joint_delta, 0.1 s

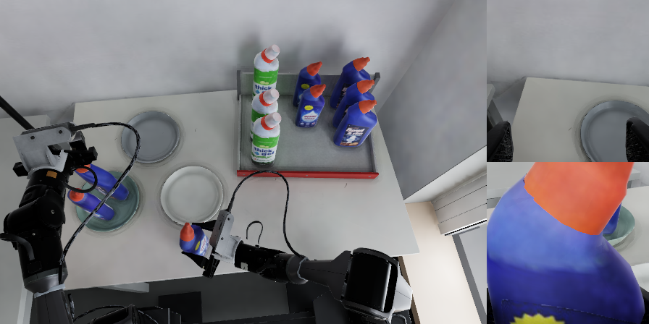R joints 66 106 -38 -1 -47 1, 178 124 121, 35 89 -28, 93 -37 -1, 68. L joints 15 63 -65 -19 31 16, 354 353 346, 87 14 -47, 16 -99 0, 65. Camera 18 12 974, 39 -3 -92, -8 -100 0

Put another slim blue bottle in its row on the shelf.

R501463485502514500476 L500500500500500500501
